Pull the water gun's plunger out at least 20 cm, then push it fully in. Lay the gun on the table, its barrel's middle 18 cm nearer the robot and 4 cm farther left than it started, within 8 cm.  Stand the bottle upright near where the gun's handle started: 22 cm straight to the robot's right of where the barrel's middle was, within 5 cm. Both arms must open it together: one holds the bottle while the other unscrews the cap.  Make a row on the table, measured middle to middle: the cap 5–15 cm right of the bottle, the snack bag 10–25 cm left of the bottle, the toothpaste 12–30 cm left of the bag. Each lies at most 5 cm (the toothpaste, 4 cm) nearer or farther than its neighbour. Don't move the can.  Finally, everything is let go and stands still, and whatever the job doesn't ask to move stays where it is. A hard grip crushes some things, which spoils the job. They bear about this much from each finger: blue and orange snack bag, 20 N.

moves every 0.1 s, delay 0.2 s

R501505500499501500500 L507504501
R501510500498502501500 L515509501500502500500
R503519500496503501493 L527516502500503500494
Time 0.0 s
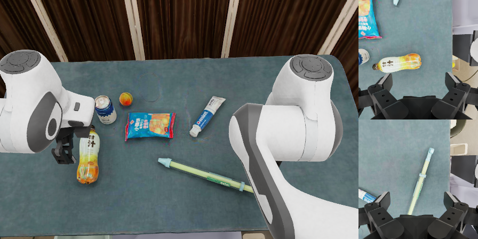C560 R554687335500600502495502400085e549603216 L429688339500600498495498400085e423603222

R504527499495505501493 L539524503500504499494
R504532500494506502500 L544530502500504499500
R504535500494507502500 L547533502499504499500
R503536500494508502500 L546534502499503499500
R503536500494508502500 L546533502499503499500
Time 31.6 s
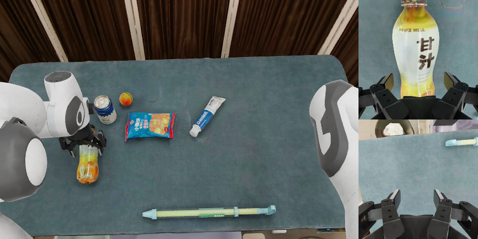C560 R602694337500600500400500506054e543597239 L418749357503596474600500508081e422603292

L497515496
L497514496
L496513496
L496512497
L496510497
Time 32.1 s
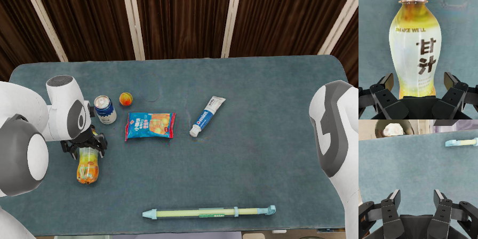C560 R602694337500600500400500506054e543597239 L418752357503596474600499508081e422604294

L496508498
L496507498
L496506498
L496506498
L496506498
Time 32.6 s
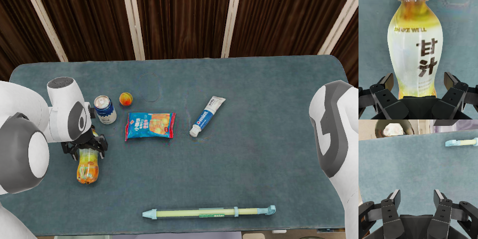C560 R602694337500600500400500506054e543597239 L418754356503596474600499508081e421605295

L497505498
L499504498
hold
hold
hold
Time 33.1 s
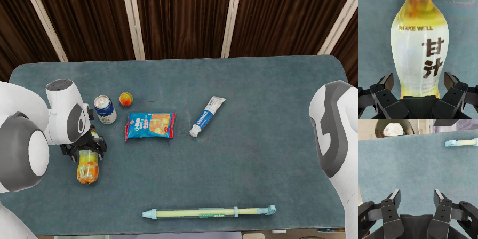C560 R602694337500600500400500506054e543597239 L417755356502597474600500509081e421605295

L501499501
L501499501
hold
hold
hold
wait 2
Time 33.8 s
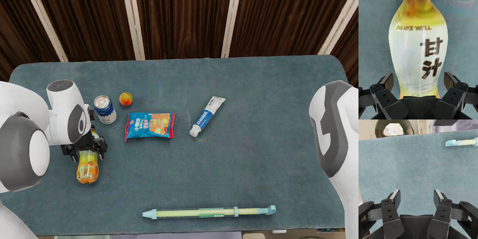C560 R602694337500600500400500506054e543597239 L417756356502597474600500508081e421605296

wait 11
L500499499500500500460
L500499499500500500460
L500499499500500500460
L500499499500500500460
L500499499500500500460
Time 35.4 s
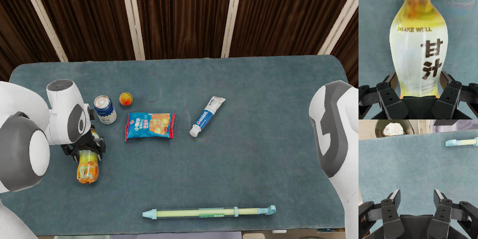C560 R602694337500600500400500506054e543597239 L417755356502597475600500508065e421605296

L500500499500500500460
L500500499500500500460
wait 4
L500491499500501500490
L501483499500503500490
L505468498500507500490
L509455498500512500490
L510453498500512500490
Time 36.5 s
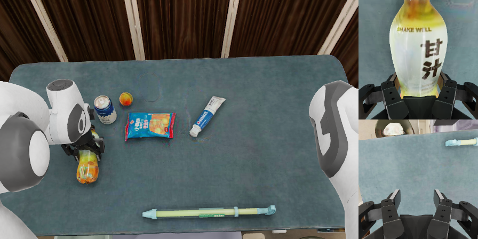C560 R602694337500600500400500506054e543597239 L417755356502597475600500508059e422605295

L519452497501516499490
L525454495501519499490
L525462493501518499490
L530464492503517497490
L533465492504517495490
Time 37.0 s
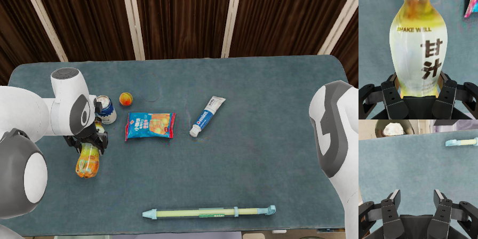C560 R602694337500600500400500506054e543597239 L423742357499597475600499492059e424600285

L532467492504516494490
L537466491506514491490
L540466491507512488490
L542467491508511487490
L544471492510511486490
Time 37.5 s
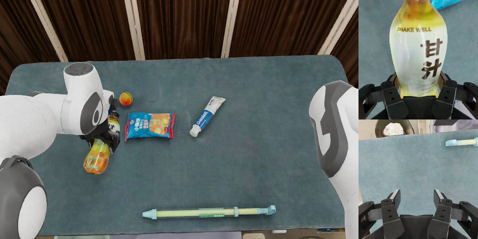C560 R602694337500600500400500506054e543597239 L435733357499598481596496473059e427598275

L547475493511511486490
L547479495512511486490
L549485495512510486490
L549489496512510486490
L550491497512510486490
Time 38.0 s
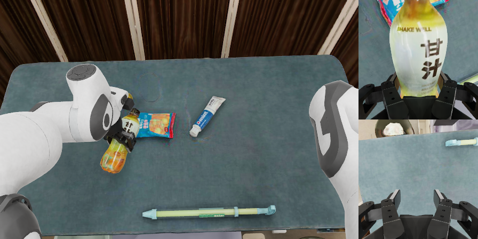C560 R602694337500600500400500506054e543597239 L452725355513599490590484460059e429596265

L536493498510508490490
L536493499510507490490
L539492500511507489490
L546492501512508487490
L537492500510507490490
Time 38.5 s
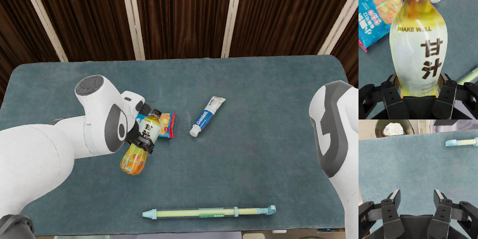C560 R602694337500600500400500506054e543597239 L468725353525597498583478449059e430596262

L539493500509507490490
L541494501510508490490
L547494503511508488490
L539496503509507490490
L541498503509507491490
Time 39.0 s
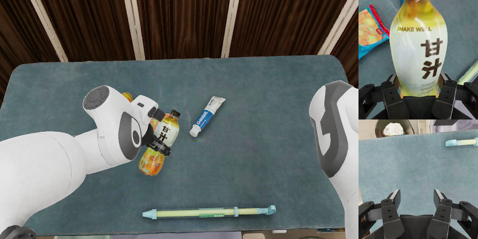C560 R602694337500600500400500506054e543597239 L483723352538592505574473439059e431596261

L544498505509507490490
L550497507510508488490
L544496509509506490490
L546497510509507490490
L549497511510507490490
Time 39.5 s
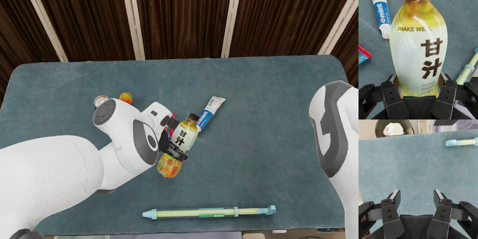C560 R602694337500600500400500506054e543597239 L497723350549586509565471430059e433596264

L554496510511508488490
L546497510509506491490
L547498510509506490490
L549498510510506489490
L554498510511507488490
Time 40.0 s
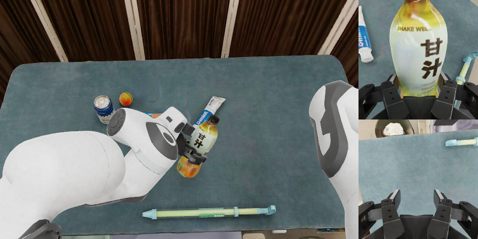C560 R602694337500600500400500506054e543597239 L512723349560579512554471421059e437597269

L545498510509506491490
R498500501 L548499509509507490490
R496499502500502500500 L550499509509507488490
R493499503 L556499508510508486490
R487498506500505500500 L560501506511509484490
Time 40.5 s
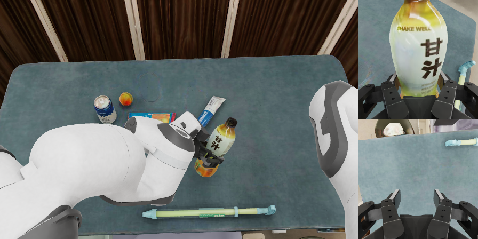C560 R602694337500600500400500506054e543597239 L526724349569571514544474414059e442599275

R481497508500507500500 L562502506511510484490
R478496508500508500500 L559503507511510484490
R473495510501510501500 L559504508511510484490
R469494510501511501500 L559504508512510482490
R470494508501510501500 L552503509511508484490
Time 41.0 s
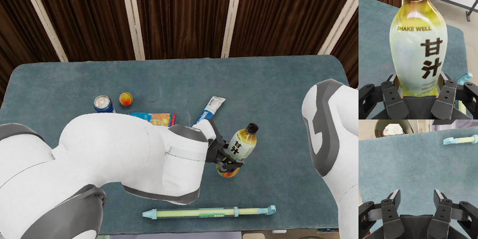C560 R598694339501600500400501508054e542597239 L543726347580558512529480407059e449604284

R467494509501511502500 L553504509512509482490
R463494509500512502500 L555505509513510481490
R470495506500510502500 L544502511510507484490
R467495506500511502500 L541505512510507484490
R465494507500512503500 L540506512510507484490
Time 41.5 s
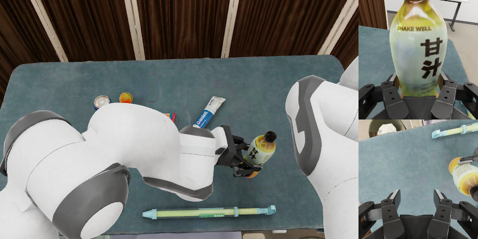C560 R590693343502600501402502518054e540597238 L559729346590542506512488401059e455610293

R462497507500513503500 L534509511509505485490
R462499507499513502500 L528513511507503488490
R468500506499511502500 L521512511505501491490
R472502504499510502500 L517508511503500493490
R476503503500509503500 L514503512503499494490
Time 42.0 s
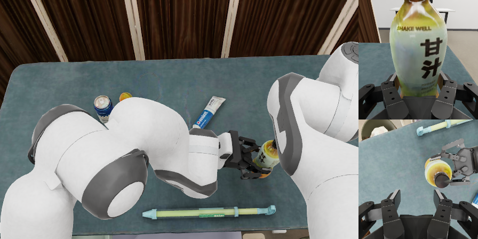C560 R580693346502600501404502529054e539597238 L568735346595531501502497400059e461618301

R479503502500508503500 L513499511502498494490
R480503502500507503500 L512497511502498494490
R482503503500507502500 L511496510502498494490
R484502503500506502500 L511495510502498494490
R484503503500506502500 L511495510502498494490
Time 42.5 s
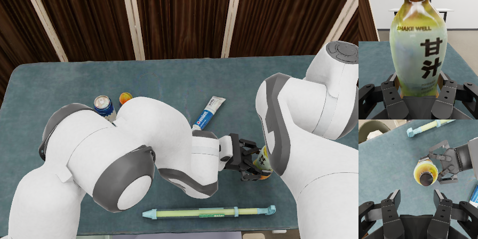C560 R574694348502600500406502535054e538597238 L569740347595530500501498400059e463622305

R484503504500506502500 L510496510502498495490
R484504504500506502500 L510497510501498495490
R486503504500505502500 L510497510501498495490
R489503504501504502500 L510497510501498495490
R490502503501503502500 L510497510501498495490
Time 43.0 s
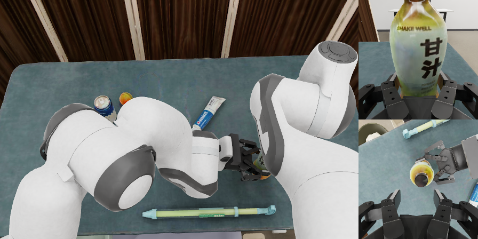C560 R571694348502600500407502538054e538597238 L569740347595530500501498400059e463623305

R491502503501503502500 L509497509501498495490
R491502503501503503500 L509497509501498495490
R491501503501503503500 L508497508501498496490
R493501502500503502500 L506497506501498497490
R496501501 L504497504
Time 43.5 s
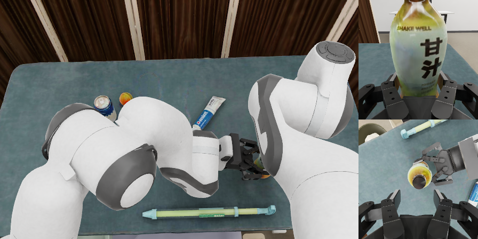C560 R570695348502600500408501539054e538597238 L570740348596528501501498400059e463624306

L501497501
L500497499
L499497498
L499498498
L499498498
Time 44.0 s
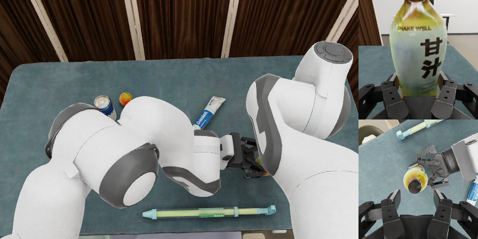C560 R569695349501600500409500541054e538597238 L572740350597525503503499400059e464625307

L499498499
L499498499
R501506500 L499499499
R502513499 L499501499
R502522499 L499502499
R503527498 L499504499
R502527498 L499504499
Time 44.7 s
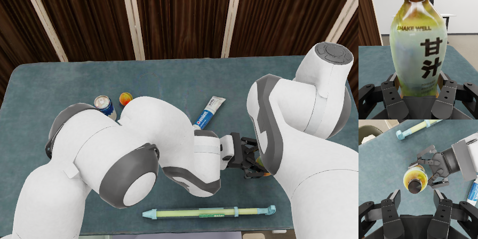C560 R569696349500600500409500541054e539597239 L572740350597525503503499400059e464625307

R502524498 L499505499
R501515498 L499505499
R501512499 L499506499
R501509499 L499507499
R501510499 L499507499
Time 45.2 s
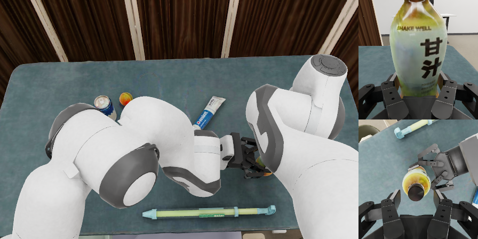C560 R570705348500600500409500542054e540596242 L572740350597525503503499400059e464625307

R500511499 L499507499
R500511499 L499508499
R500510499 L499508499
R500509499 L499508499
R500506499 L498508499
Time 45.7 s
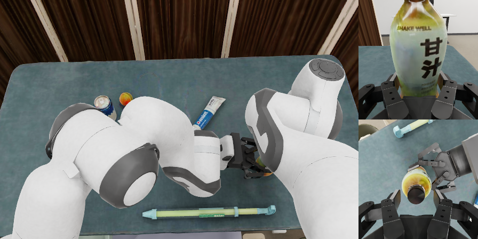C560 R570708348500600500409500542054e541596244 L572740350597525503503500400059e464625307

R500504499 L498508499
R500502499 L498507499
L498507499
L499507499
L499507499
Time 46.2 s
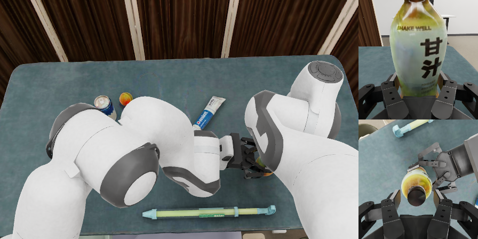C560 R570709348499600500409500542054e541596245 L572740350597524503503500400059e464625307

L499507499
R502500499 L498507499
R503499499 L498507499
R503499499 L498507499
R502499499 L498507499
L498507499
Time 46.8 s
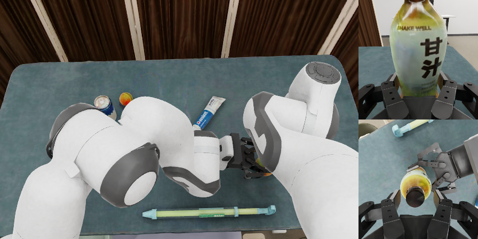C560 R569710348500600500409500541054e541596245 L572740350597524503503500400059e464625307

L498507499
L498507499
R501499499500499500460 L498507499
R501499499500499500460 L498507499
R501499499500499500460 L498507499
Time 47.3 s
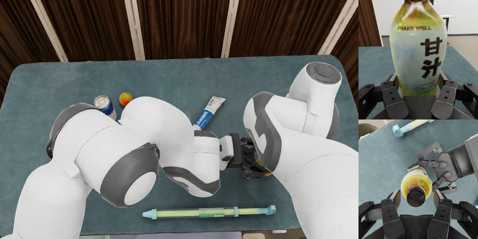C560 R570710348500600500409500541052e541596245 L572740350597524503503500400059e464625307

R500500499500500500460 L498507499
R500500499500500500467 L498507499
R499500500500500500471 L498507499
R499500500500500500471 L498507499
R499500500500500500471 L498507499
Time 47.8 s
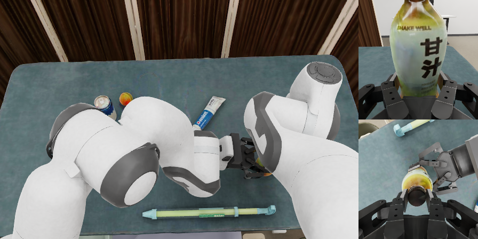C560 R570710348500600500409500541029e541596244 L572740350597524503503500400059e464625307

L498507499
L498507499
L498507499
L498507499
R499498500500492500490 L498507499
R499496500500484500490 L498507499
R499496500500462500490 L498507499
R499496500500444500490 L498507499
R499496500500431501490 L498507499
R499497501500425501490 L498507499
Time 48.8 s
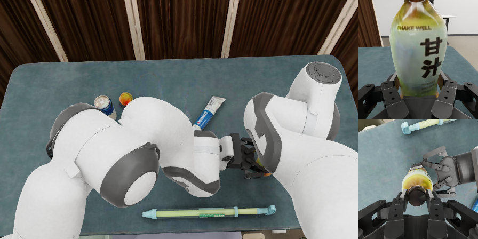C560 R570709348501600500402501519029e541596244 L572740349597524503503500400059e464625307

R499497501500422501490 L498507500
R499497501500421501490 L498507500
R498497502500421500490 L498507500
R498498501499421500490 L498507500
R498499501499421500490 L498507500
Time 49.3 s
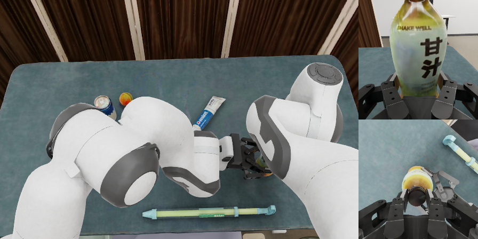C560 R571709348500600501428501430029e546596242 L572740349597524503502501400059e464625307

R497500501499421501490 L498507500
R497502500498420501490 L498507500
R498503500498420501490 L498507500
R498500500498437500490 L498507500
R498497499498454500490 L498507500
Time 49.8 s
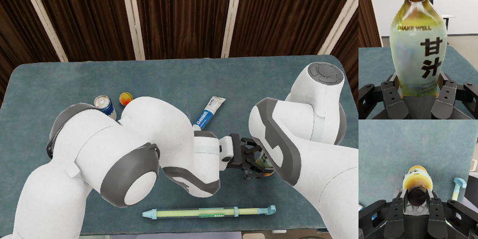C560 R571708348500600502522502403029e550596240 L572740349597524503503500400059e464626307

R498493499498471500490 L498507500
R498489499498482501490 L498507500
R498486499498490501490 L498507500
R498484499498495501490 L498507500
R498487499497497501490 L498507500
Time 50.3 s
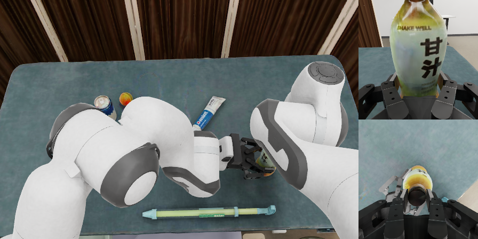C560 R571707349500600502567501426029e553596239 L572740349597524503503500400059e464626307

R499491499 L498507500
R501494501 L498507500
R503495501 L498507500
R503496502 L498507500
R503496502 L498507500
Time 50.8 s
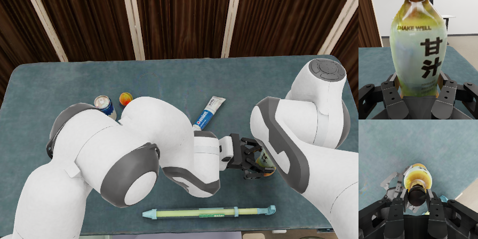C560 R570704348500600501570501428029e553597237 L572740349597524503503500400059e464626307

R503496503 L498507500
R502498503 L498507500
R502500503 L498507500
R501502502 L498507500
R501503501 L498507500
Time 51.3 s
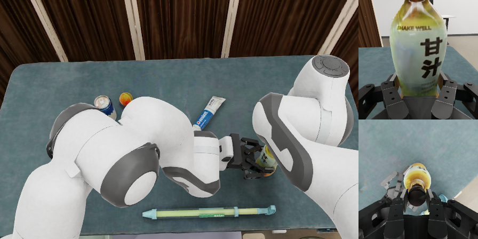C560 R571702348499600500570501428029e554597237 L572740349597524503503500400059e464626307

R500502500 L498507500
L498507500
L498507500
L498507500
L498507500
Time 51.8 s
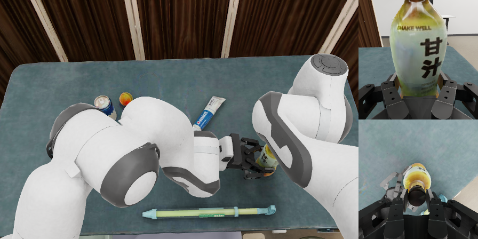C560 R571703349499600499570500428029e554596238 L572740349597524503503500400059e464626307

R504496500501502500490 L498507500
R508493500501504500490 L498507500
R523491500501510500490 L498507500
R536490499500515500490 L498507500
R533492498500515499490 L498507500
R537499498499518499490 L498507500
R539506500499520499490 L498507500
R534509500499519500490 L498507500
